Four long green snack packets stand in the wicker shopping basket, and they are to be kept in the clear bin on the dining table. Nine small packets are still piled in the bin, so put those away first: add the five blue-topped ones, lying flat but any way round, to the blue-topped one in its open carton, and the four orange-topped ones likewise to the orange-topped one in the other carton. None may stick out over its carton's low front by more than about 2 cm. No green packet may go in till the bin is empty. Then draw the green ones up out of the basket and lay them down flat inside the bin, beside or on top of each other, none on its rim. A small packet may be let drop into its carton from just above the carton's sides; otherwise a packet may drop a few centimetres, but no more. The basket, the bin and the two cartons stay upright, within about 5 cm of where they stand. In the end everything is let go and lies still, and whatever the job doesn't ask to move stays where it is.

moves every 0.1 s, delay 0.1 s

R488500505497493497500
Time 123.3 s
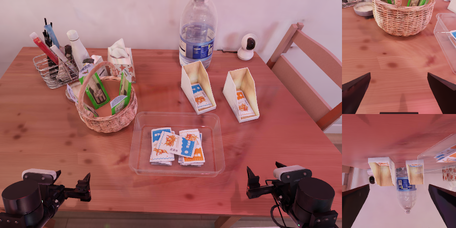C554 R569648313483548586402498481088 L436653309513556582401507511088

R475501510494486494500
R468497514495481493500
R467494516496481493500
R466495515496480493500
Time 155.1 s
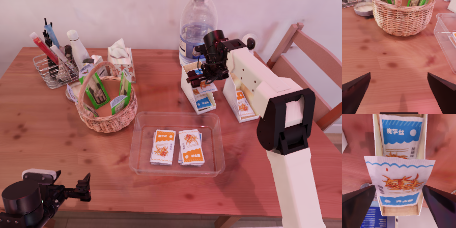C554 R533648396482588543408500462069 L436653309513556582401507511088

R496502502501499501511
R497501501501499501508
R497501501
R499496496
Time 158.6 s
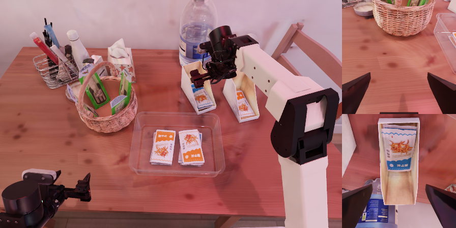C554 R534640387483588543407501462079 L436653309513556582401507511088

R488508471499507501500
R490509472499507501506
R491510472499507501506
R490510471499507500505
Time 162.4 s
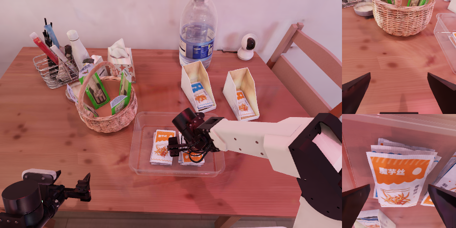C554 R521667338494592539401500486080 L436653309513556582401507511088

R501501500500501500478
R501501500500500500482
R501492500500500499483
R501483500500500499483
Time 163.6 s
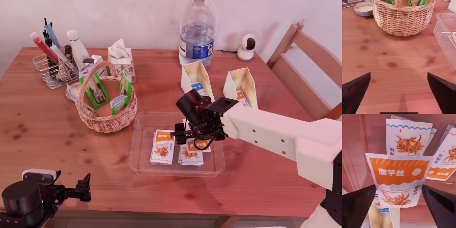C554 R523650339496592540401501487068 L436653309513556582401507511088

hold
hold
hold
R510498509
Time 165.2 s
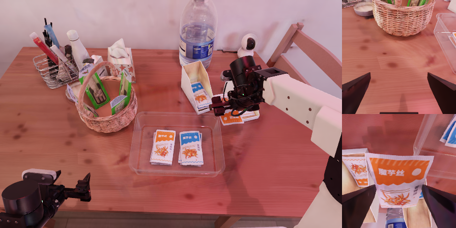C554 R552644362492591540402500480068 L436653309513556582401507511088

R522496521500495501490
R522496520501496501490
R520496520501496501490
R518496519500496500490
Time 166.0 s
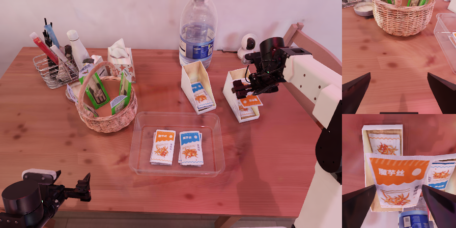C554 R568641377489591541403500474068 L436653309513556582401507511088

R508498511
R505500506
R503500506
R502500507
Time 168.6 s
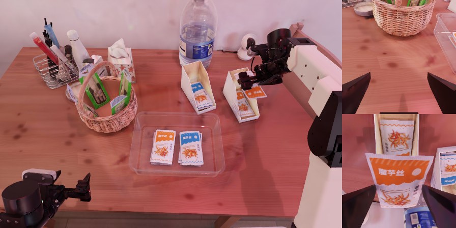C554 R574641385488591540404499473068 L436653309513556582401507511088

R500520507
R500519504
R500515502
R500506502501500499514
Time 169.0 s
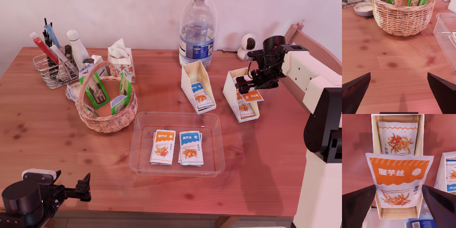C554 R574648387488591540404499473068 L436653309513556582401507511088

R500501502501500499512
R501499501501500499508
R502500501
R503494495
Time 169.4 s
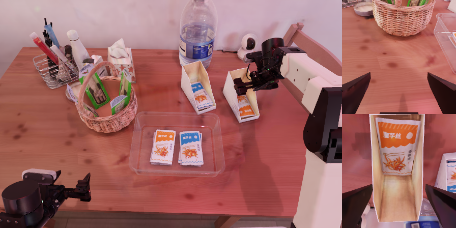C554 R573650387487591540404499473078 L436653309513556582401507511088

R505487491
R507474484
R508467479
R506478485
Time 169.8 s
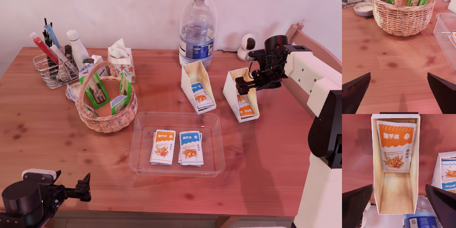C554 R573643383488590541404499472078 L436653309513556582401507511088

R503492493
R502501497
hold
hold
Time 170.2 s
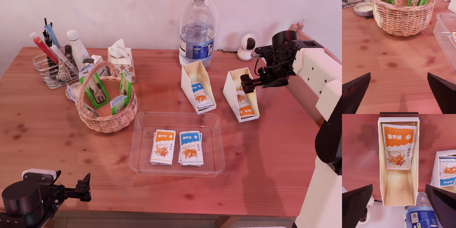C554 R575639381488590541404500473078 L436653309513556582401507511088

hold
R488503492499502500500
R477505486499504500500
R469504485500505500500
R471502487501506500500
R473503486501506500500
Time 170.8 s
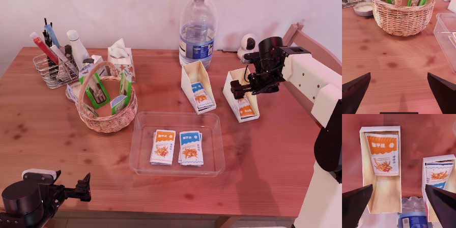C554 R566642375489591539403499475078 L436653309513556582401507511088

R473504486501507500500
R473503487502507499506
R472503486501507499506
R473503486501507500500
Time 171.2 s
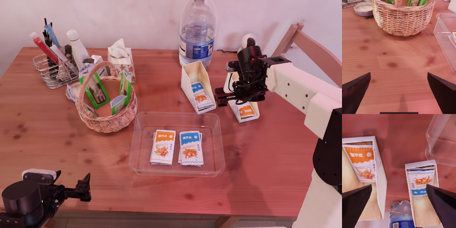C554 R554644369491592539402499480082 L436653309513556582401507511088

R473503486501507500500
R473503487502507500500
R473503487502507499500
R473503486501507499500
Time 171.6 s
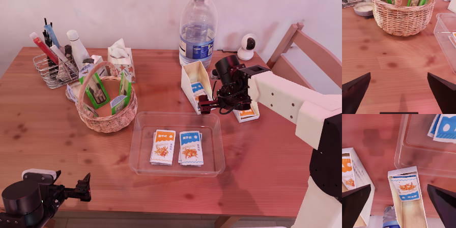C554 R541647362494592539401499486084 L436653309513556582401507511088

R474503486501507499500
R474505485501507499500
R475507485500507499500
R474507485500508499500
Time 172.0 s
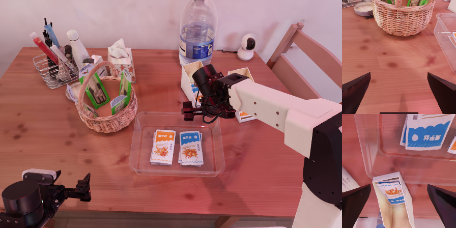C554 R530649357496592540400499491084 L436653309513556582401507511088

R475506485500508499500
R474504486501507499500
R475504487501507499500
R477504488501507499500
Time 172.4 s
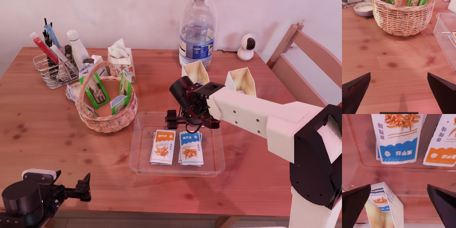C554 R519652350498592539400500497084 L436653309513556582401507511088

R479504488501507499500
R481504489502506499500
R483504490502506499500
R490501495502505499500
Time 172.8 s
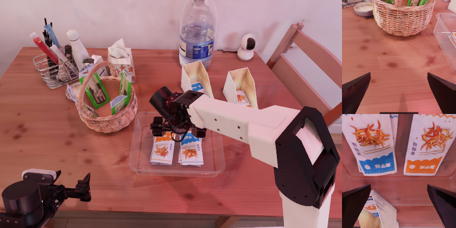C554 R509654345500592539400500502084 L436653309513556582401507511088

R493501497501504498500
R494501498501504498500
R493502496501503498500
R496500498502503499500
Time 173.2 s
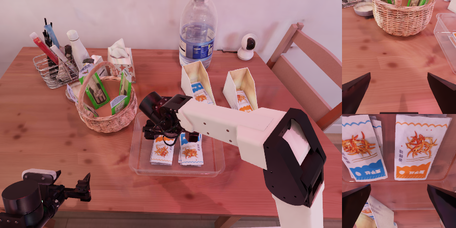C554 R504656343502592538400500505084 L436653309513556582401507511088

R498500499502503499500
R498500500502503498500
R497502499502502498500
R498502499501502498500
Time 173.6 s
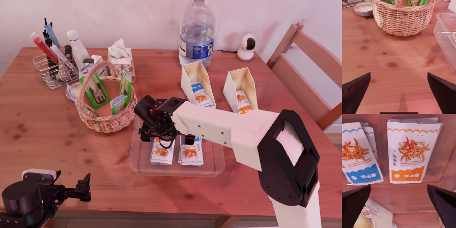C554 R502656341502592539400500507084 L436653309513556582401507511088

R498501500501503499500
R500500501502502499500
hold
R503499502
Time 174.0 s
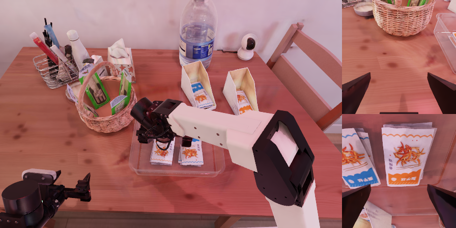C554 R500657340503592538400500508084 L436653309513556582401507511088

R503498502
R503498502
R503498502
R503498503
R503498503
R502497503
R503497503
R503498503
R503498503
R503497503
R503498503
R503498503
R503497503
R503498503
R503498503
R503497503
R503497503
R503498503
R503498503
R503497503
R503498503
R503498503
R503498503
R498505501
R495512499
R495512498
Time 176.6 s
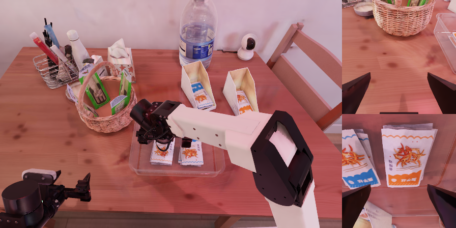C554 R500659340503592539400500508084 L436653309513556582401507511088

R498511500
R499511501
R499512500
R500507501
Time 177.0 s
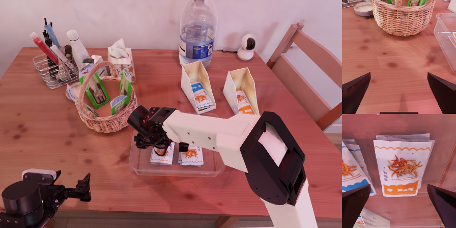C554 R498664339503592539400500508084 L436653309513556582401507511088

R501505502
R502506502
R502508502
R502508502
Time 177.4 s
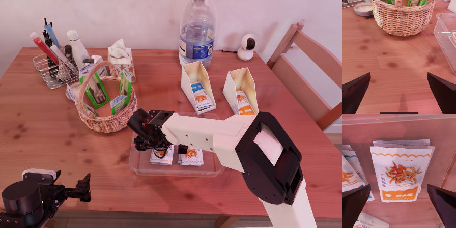C554 R498666339503592539400500508084 L436653309513556582401507511088

R502506502
R503505502
R502503502
R502501502
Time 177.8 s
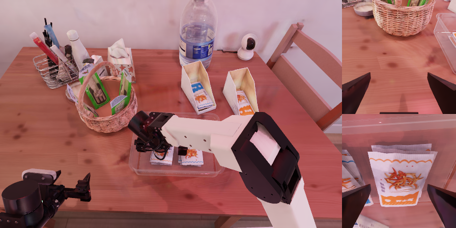C554 R498668339503592539400500508084 L436653309513556582401507511088

R503500502
R502500502
R502500502
R503500502
R502500502
R502500502
R503500502
R503499502
R502500502
R502500502
R503499502
R502499502
R502500502
R503499502
R503499502
R502500502
R502500502
R502499502
R502499502
R503500502
R503500502
R502499502
R502499502
R503499502501501499466
R503499502501501499466
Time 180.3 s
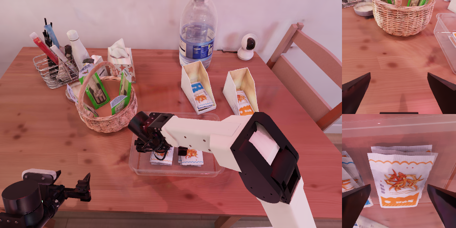C554 R498669339503592539400500508071 L436653309513556582401507511088

R503499502501501499479
R503499502501501499482
R503490501501501498483
R503481501501501499483
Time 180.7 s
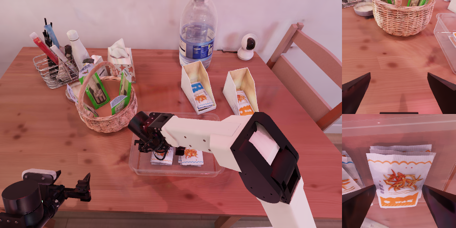C554 R498669339503592539400500508068 L436653309513556582401507511088

R504469502
R506462502
R508461502
R509463501
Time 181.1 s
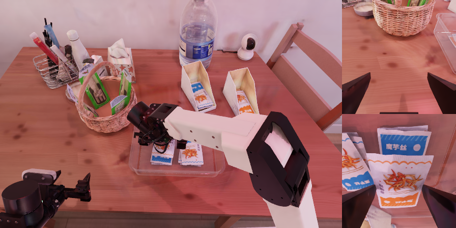C554 R499657340503591540400500509068 L436653309513556582401507511088

R506478500
R504491499
R501499499
hold
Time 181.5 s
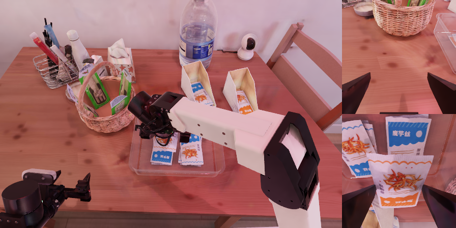C554 R501650340504592540400500510068 L436653309513556582401507511088

hold
hold
R512497507500498499490
R524496514500496499490
R531495517500495500490
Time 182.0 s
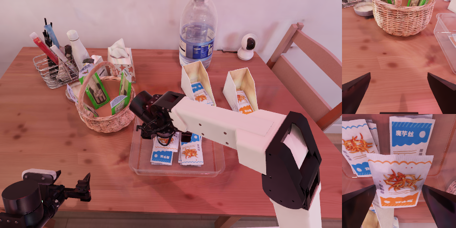C554 R503650341505592540400502508068 L436653309513556582401507511088

R530494518501495501490
R527495517501494501490
R527495517500494501490
R528495517500494501490
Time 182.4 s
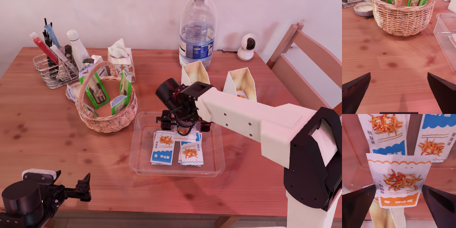C554 R517648348503592540400502504068 L436653309513556582401507511088

R528494517501494501490
R527494517501494501490
R527494518501494502490
R527495517501493502490
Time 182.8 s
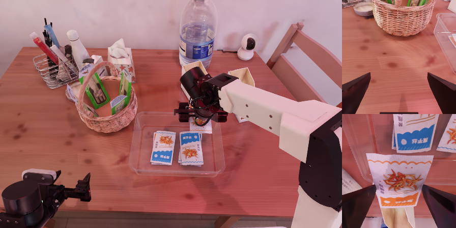C554 R529646355501592540400501499068 L436653309513556582401507511088

R527495517501493501490
R527494517501493501490
R527494517501494501490
R527493518501494501490
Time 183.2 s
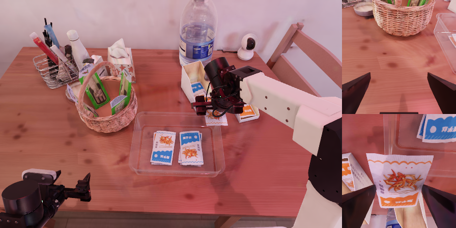C554 R541645361498592540400501493068 L436653309513556582401507511088

R526492519502493502490
R526493518501493502490
R526494518501493501490
R524495517501494501490
